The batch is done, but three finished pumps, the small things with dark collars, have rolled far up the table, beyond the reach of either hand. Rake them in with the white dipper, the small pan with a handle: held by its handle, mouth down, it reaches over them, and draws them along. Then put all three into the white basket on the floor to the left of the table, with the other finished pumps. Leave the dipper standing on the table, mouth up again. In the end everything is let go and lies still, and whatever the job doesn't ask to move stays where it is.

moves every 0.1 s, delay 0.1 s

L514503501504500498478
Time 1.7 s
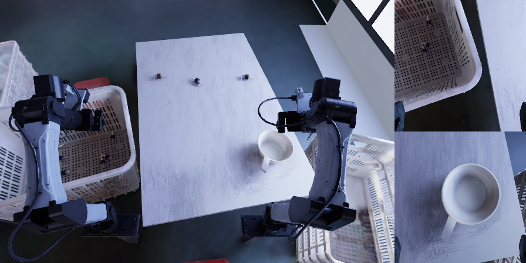C557 R588658365500588547600499501098 L411657363500587549600499501098

L528506502508500496478
L553512499512504491488
L570511497516505488500
L579512496517507483500
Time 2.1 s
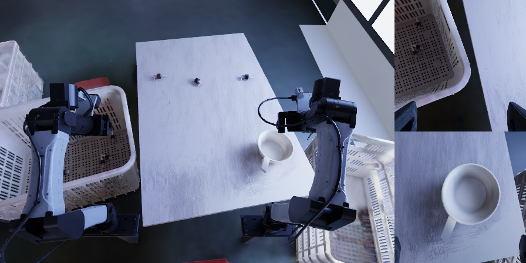C557 R588658365500588547600499501098 L422662361507585552600495495077

L582512499517507479500
L582512502515505475500
L584511503513504472500
L586508503510502469500
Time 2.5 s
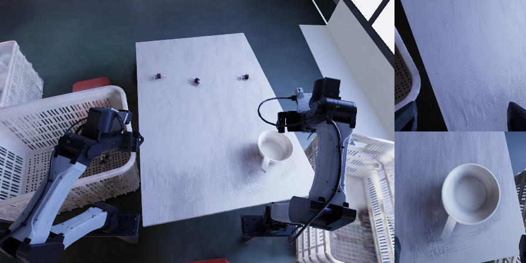C557 R588658365500588547600499501098 L454673356533575557594477476077

L587505503508501466500
L588503503506499464500
L589502502503498462500
L590501501499497461500
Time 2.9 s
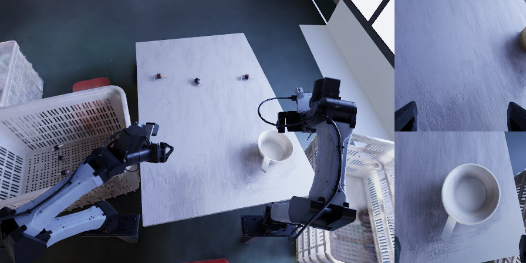C557 R588658365500588547600499501098 L477682352553565555585457470077

L590499500497496460500
L590497499494495459500
L590497498492495458500
L589497497489494458500
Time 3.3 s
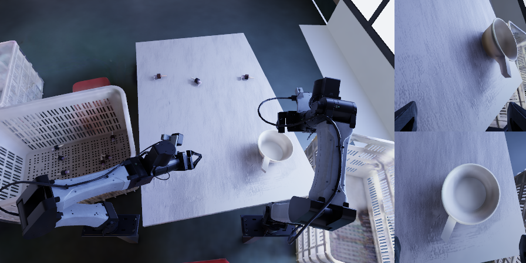C557 R588658365500588547600499501098 L505692349569552550569433474077

L587497495487494458500
L587496494485494458500
L588490495484494457500
L588489496484495458500
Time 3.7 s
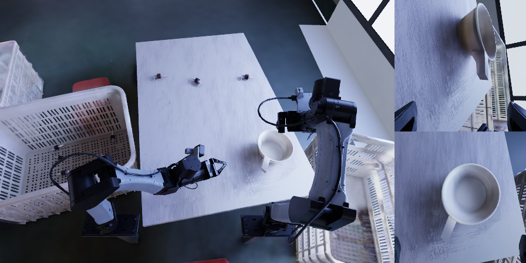C557 R588658365500588547600499501098 L531705346580540546549414489077

L584494495483496460500
L568506500487497469500
L552517503491498477500
L533518507496498486500
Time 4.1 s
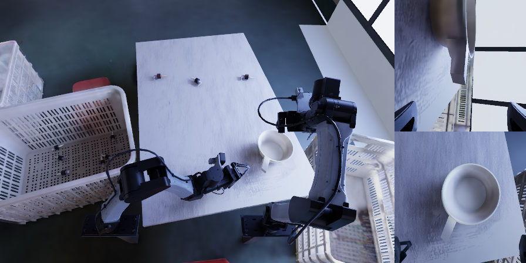C557 R588658365500588547600499501098 L558715345587521543521402506077

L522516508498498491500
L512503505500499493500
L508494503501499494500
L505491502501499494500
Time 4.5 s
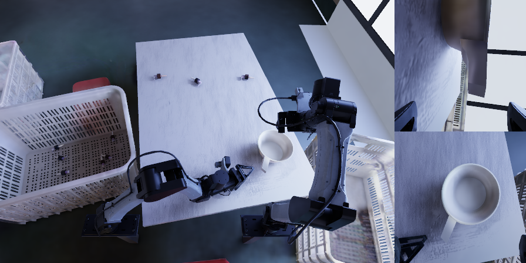C557 R588658365500588547600499501098 L563721346588519544517402508077

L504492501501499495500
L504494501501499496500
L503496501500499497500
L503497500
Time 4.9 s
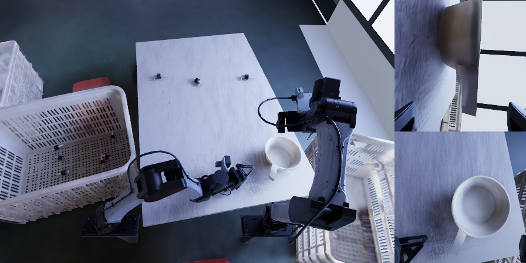C557 R588658365500588547600499501098 L563719347588516545514401507077

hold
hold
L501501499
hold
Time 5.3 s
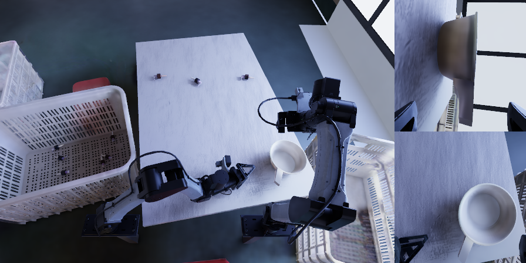C557 R588658365500588547600499501098 L564719347588515545513401508077

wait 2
L512502492500505500500
L523503484500508499500
L536503475500512499500
L543506469499515500500
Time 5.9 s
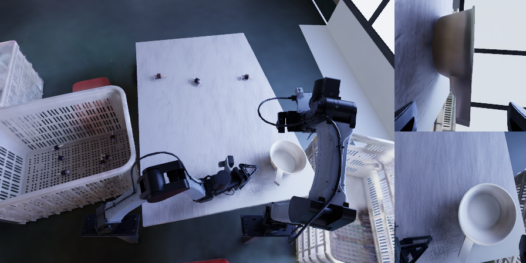C557 R588658365500588547600499501098 L570718345590511542509401506077

L543508475499513500500
L540510485500510501500
L535513497500506501500
L532514505500503501500
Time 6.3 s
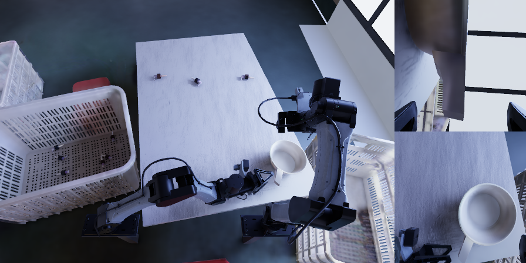C557 R588658365500588547600499501098 L583717339594506533505400505077

L528512507500502501500
L524510507500502501500
L514509505500502502470
L506508503500502503470
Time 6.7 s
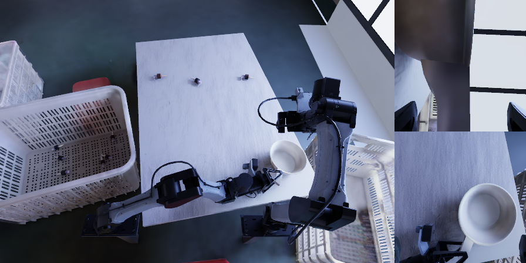C557 R588658365500588547600499501098 L593718341595502532501400504070

L500509501499501504484
L500507501499501503500
L499505502
L499505502
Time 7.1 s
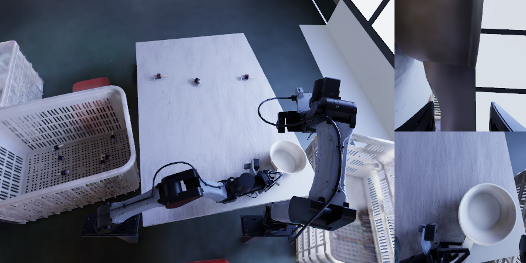C557 R588658365500588547600499501098 L593719341595503532502400504047

L500505501500501502460
L500504500500501502460
L500502500500501501468
L500501501500501501468
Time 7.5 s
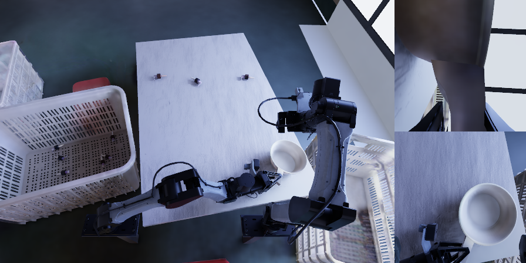C557 R588658365500588547600499501098 L594720341595505531504400505032

L500501500500501501468
hold
hold
hold
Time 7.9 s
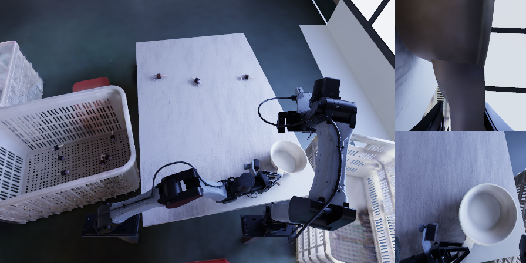C557 R588658365500588547600499501098 L594720341595505530504400505032

hold
L499487501501499501490
L499473501502499502490
L492463507510498503490
L485454513519496504490
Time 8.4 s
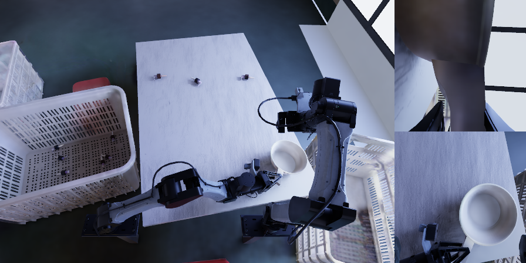C557 R588658365500588547600499501098 L593720341595507530506400504032

L470458527534493507490
L459461540547490508490
L448463551555488511490
L443463557559486512490
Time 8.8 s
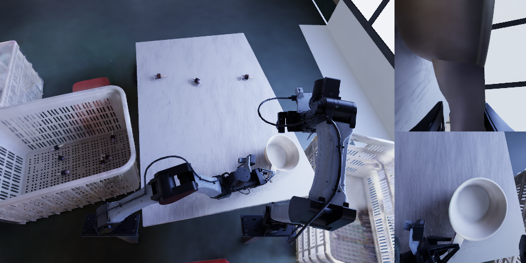C557 R588658365500588547600499501098 L584720346593515534523405479032

L440459558559485514490
L440455558559485515490
L440449557557485516490
L440446557556486516490
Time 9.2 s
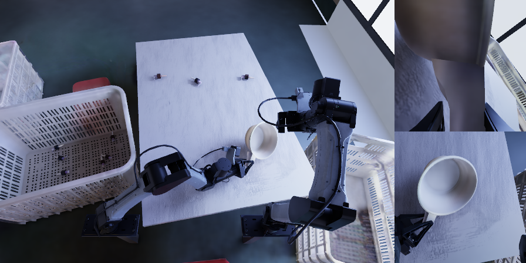C557 R588658365500588547600499501098 L563724363585519549548434442032

L439445557553485518490
L438446557552485519490
L437448557549484522490
L436450556547484524490
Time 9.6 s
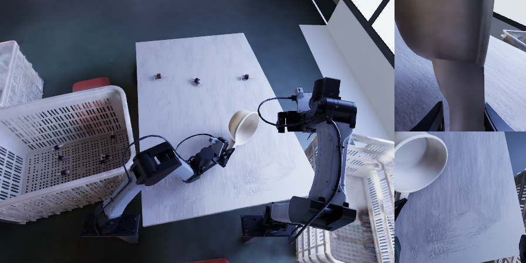C557 R588658365500588547600499501098 L543723381575518564567479428032

L436450556544483526490
L435450556542483527490
L435449555540483529490
L434449555538482530490
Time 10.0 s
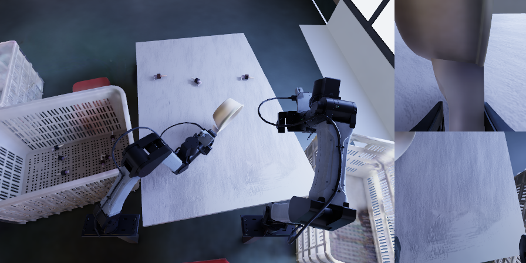C557 R588658365500588547600499501098 L519721400558517580573532440032

L433450555534482532490
L432451554532482532490
L432451555528482532490
L433452556525482532490
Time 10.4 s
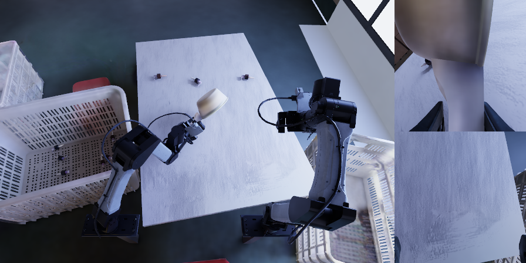C557 R588658365500588547600499501098 L497718417539516591561569461032

L434451557522482532490
L434451557520482532490
L433455556517482531490
L431460556514482531490
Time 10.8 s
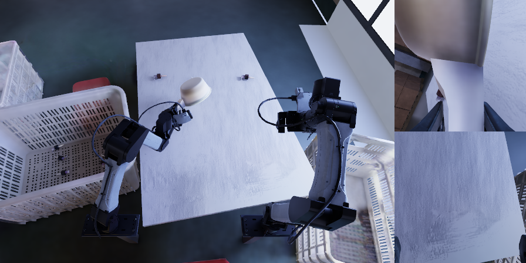C557 R588658365500588547600499501098 L478713433522513597542588478032

L431466555511483529490
L431475554507483528490
L435481550504484524490
L440481546503485521490
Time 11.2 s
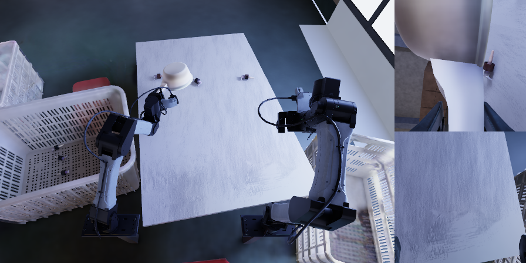C557 R588658365500588547600499501098 L453704454501509600514599491032

L455480535504488515490
L467478525505491510490
L484481513505494505490
L493483506505496502490
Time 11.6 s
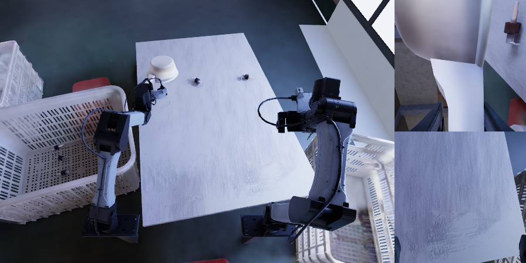C557 R588658365500588547600499501098 L440702463491510599502600491032

L499484502506497500490
L500483502506498499490
L500481502507498499490
L500480502507498499490
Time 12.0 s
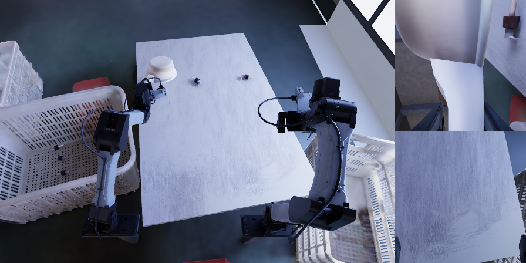C557 R588658365500588547600499501098 L439703463490511599500599489032

L500481502507498498490
L500483501507498498490
L501487500506499499490
L502492500504500499490
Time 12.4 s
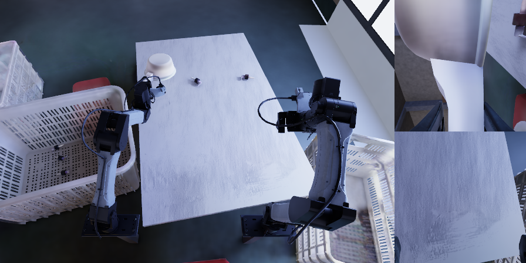C557 R588658365500588547600499501098 L438700464488507599500600493032

L502496500
hold
hold
hold
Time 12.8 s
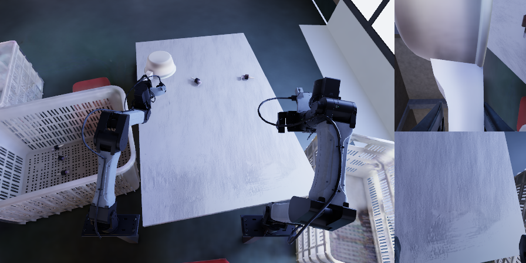C557 R588658365500588547600499501098 L439698464488504599501600496032

hold
L494510512495499501490
L488518524490497501490
L481524537487496502490
L475533542483495502490
L473543533482495502490
